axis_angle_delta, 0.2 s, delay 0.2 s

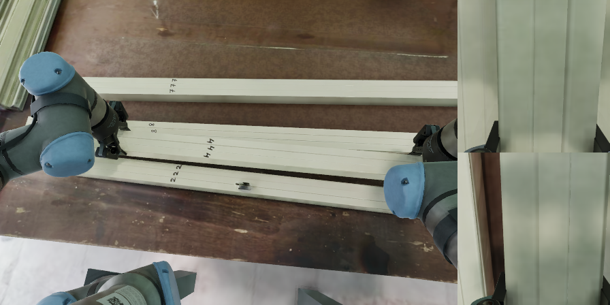R 401 -367 89, 0 0 -100, -100 -1 0, 54. L 394 334 92, 0 0 -100, 100 1 0, 54. Camera 164 -21 783, 31 11 -94, 13 -99 -8

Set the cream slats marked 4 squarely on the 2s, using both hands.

right position: -0.8 -0.1 0.0; rotation: 0.37 0.91 -0.18 0.1; gripper: 1.4
left position: -0.7 -0.1 -0.1; rotation: -0.10 0.64 -0.76 0.3; gripper: 1.3
